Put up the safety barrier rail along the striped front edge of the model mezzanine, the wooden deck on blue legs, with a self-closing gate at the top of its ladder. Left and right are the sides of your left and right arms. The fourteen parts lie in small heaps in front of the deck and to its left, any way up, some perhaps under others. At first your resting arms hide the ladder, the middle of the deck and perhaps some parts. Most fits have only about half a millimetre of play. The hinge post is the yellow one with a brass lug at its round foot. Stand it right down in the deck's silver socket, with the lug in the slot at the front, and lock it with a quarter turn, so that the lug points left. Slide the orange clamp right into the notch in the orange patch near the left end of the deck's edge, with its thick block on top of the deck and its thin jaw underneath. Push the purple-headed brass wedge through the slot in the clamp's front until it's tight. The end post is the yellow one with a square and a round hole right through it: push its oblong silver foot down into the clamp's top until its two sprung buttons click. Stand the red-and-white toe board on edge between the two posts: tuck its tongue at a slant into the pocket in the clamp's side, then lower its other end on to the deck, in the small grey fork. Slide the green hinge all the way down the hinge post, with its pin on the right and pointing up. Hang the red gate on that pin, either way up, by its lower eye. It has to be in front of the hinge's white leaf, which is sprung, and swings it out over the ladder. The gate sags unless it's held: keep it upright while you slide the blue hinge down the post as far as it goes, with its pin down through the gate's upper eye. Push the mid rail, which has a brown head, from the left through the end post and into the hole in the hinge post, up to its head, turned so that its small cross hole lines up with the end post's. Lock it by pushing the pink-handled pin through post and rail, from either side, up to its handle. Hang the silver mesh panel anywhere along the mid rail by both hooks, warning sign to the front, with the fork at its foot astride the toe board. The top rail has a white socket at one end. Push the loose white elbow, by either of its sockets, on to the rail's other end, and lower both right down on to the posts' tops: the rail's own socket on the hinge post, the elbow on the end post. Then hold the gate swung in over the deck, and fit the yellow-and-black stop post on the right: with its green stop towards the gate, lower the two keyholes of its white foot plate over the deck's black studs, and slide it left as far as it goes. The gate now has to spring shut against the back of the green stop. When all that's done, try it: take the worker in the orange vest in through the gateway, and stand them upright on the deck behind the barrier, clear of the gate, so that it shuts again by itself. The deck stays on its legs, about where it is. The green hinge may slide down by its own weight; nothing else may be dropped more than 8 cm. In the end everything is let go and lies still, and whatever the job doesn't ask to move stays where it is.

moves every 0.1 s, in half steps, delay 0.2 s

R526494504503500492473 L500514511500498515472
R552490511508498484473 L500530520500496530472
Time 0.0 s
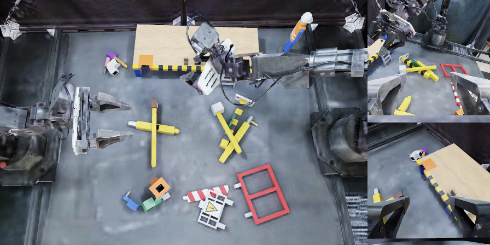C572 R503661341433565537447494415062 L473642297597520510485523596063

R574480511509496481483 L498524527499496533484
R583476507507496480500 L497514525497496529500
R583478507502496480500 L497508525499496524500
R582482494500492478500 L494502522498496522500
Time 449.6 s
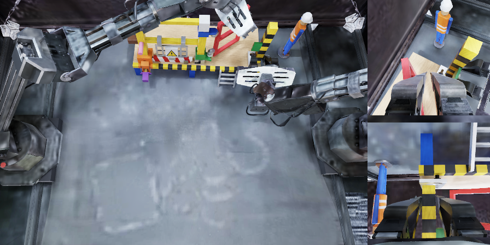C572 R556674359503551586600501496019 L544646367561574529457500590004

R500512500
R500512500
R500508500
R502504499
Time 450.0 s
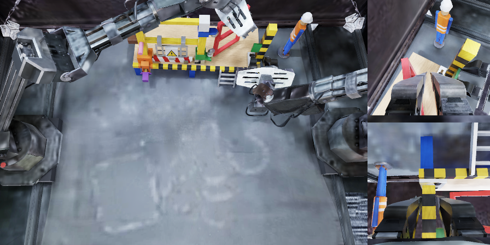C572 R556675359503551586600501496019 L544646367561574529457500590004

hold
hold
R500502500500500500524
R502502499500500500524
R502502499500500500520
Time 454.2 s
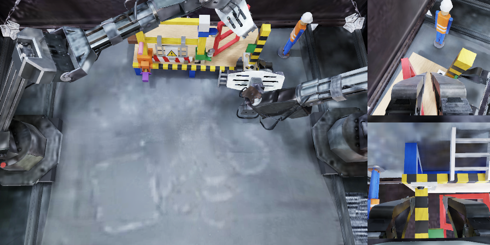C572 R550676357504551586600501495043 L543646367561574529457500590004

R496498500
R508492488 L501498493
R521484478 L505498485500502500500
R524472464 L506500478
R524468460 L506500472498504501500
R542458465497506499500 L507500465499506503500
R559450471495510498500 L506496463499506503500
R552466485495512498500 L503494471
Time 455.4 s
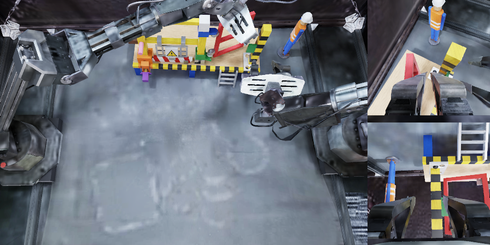C572 R558663347504554584600501495043 L544648362560575527459501591004

R564484523488512496500 L500482463499506503500
R566484544481512495500 L495478463499506503500
R574478558475516497500 L495476457498506505500
R567476563479516502500 L492470456500506504500
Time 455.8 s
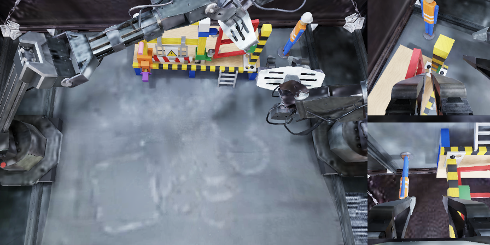C572 R567657347507559580600499493043 L544649358558578524461501592004

R555474564483512507500 L495464457499506503500
R549470566486510508500 L495454461
R536482546492508506500 L495462472
R538480545496508506500 L487452473500502500500
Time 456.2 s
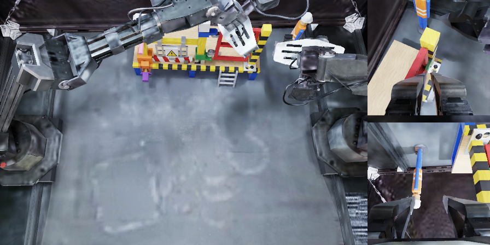C572 R577652358511568572599497488043 L543648353555581522463500593004

R539476551498504505500 L476446469
R536480546498506505500 L480450472
R529502538498508505500 L460452476500500504500
R516520532 L438460480498498510500
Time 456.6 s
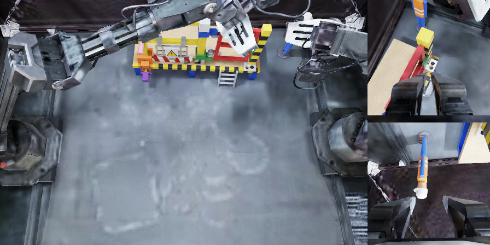C572 R582647366510570571599499487043 L541643351555581521463500593004

R514528533 L434460482496496510500
R514524522 L427462487495496509500
R514518512 L417466489496496510500
R512516504 L410468492494494511500
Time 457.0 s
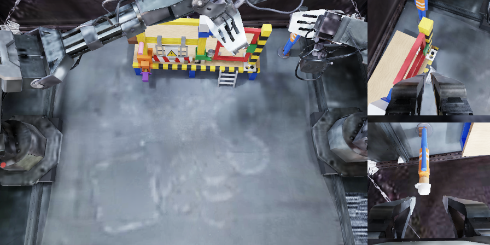C572 R584648372509570571599502486043 L532638348550584520463500593004

R512514504 L437474494497496508500
R514516503 L437482489497496508500
R514516503 L428486484496498510500
R512512502 L412482482494496511500
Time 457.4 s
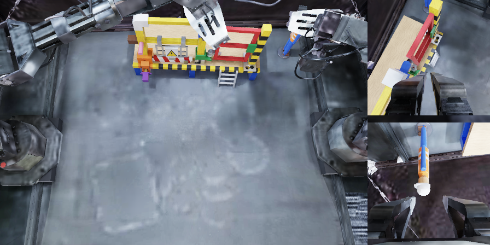C572 R584648372509570571599502486043 L520634347545587519460500592004

R506508500 L437484489497496508500
R504506498 L436490488497498508500
L428496482496498510500
L412494480495496513500
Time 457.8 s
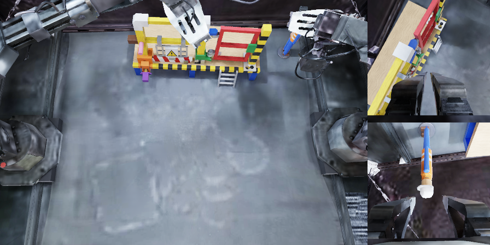C572 R585649373511571570599501484043 L509632345540590518458500591004

L437496485496498510500
L437502483496498510500
L428506478494498511500
L414504475494496511500
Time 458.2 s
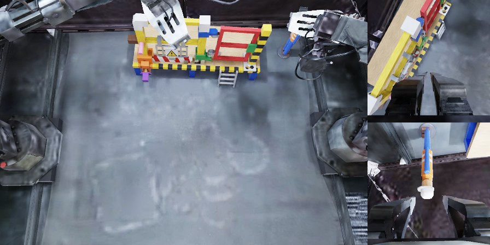C572 R585650372511571570599500484043 L498630343535592517456500590004

L437504485495498509500
L438510480496498510500
L429514475495498513500
L416514470493498514500
